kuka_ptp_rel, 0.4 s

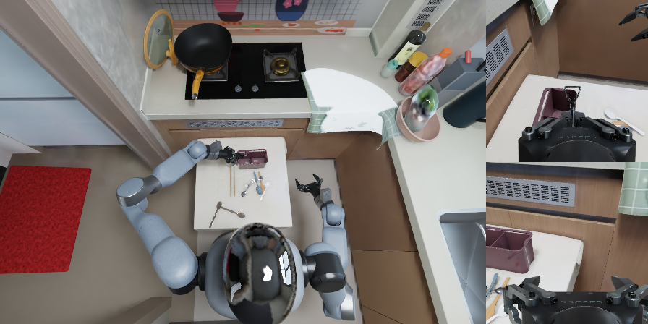R joints -88 70 47 107 11 -23 -27, 424 -330 201, 80 22 -56, 26 -96 0, 103. L joints -5 -49 62 -75 -48 8 38, 538 15 235, 14 -74 -66, -98 -17 -1, 5. Camera 64 31 1416, 35 -2 -94, -3 -100 1

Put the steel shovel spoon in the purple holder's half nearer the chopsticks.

L: PTP_REL {A1 7.73, A2 0.27, A3 -5.95, A4 -4.27, A5 -6.06, A6 0.86, A7 -17.25}
L: GRIP(0.0)
